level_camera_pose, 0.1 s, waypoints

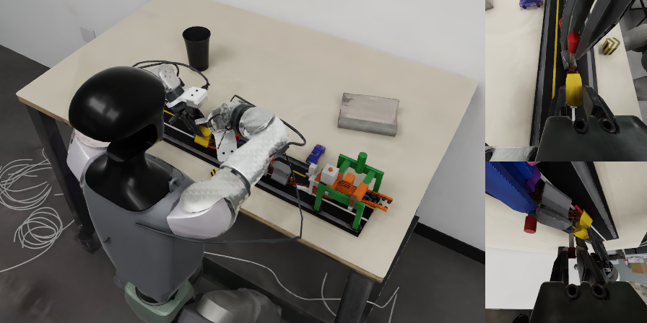R -68 831 898, -20 72 66, -96 0 -29, 10. L -103 872 919, 56 77 -31, -53 5 -84, 22. Camera 923, 0 73 68, 100 0 0
R483708475480572566404500471010 L474718480556577469447505416022

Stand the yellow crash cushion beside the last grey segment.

R483708475479572566404499471000 L474718480556577469447504415000
